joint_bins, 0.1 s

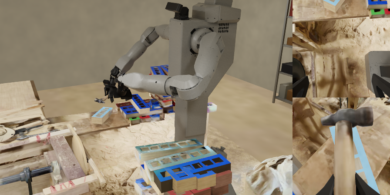R joints -14 -85 56 90 -56 0 27, 467 -507 984, 48 46 -75, 70 -72 1, 25. L joints 63 48 -82 -108 39 37 37, 503 -5 1137, 2 -63 -78, -100 -1 -2, 89. Camera 955 1766 1819, -32 -88 -34, -94 34 0

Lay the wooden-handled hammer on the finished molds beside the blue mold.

129 125 130 129 137 138 137 23 128 128 128 128 128 128 128 255
